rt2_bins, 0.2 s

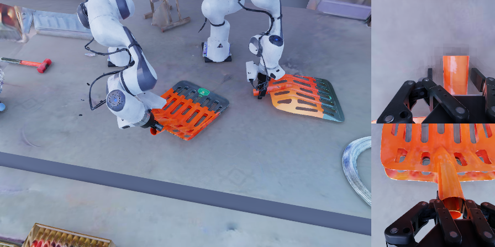R 654 -81 125, -36 31 -88, 63 77 1, 28. L 373 485 13, 0 0 -100, -98 18 0, 66. Camera 1358 -15 1011, -63 5 -78, 8 100 0

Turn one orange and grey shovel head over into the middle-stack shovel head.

0 128 128 128 128 128 128 255 129 128 127 128 128 128 63
